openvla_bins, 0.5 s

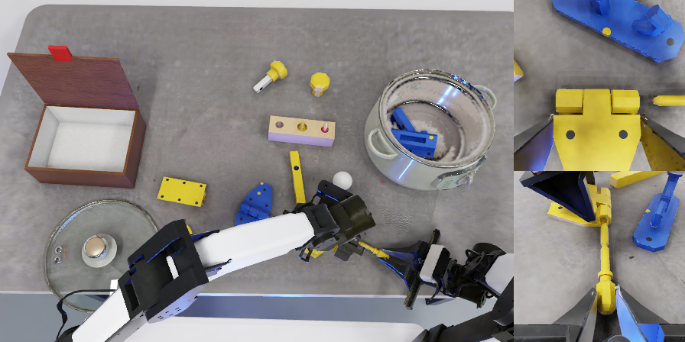R 266 176 875, -76 -19 63, 50 -79 35, 15. L 138 128 889, 16 12 98, 87 45 -20, 64. Camera 882, 1 -41 -91

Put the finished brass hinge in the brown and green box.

120 127 131 127 134 129 0 128 128 128 128 128 129 65
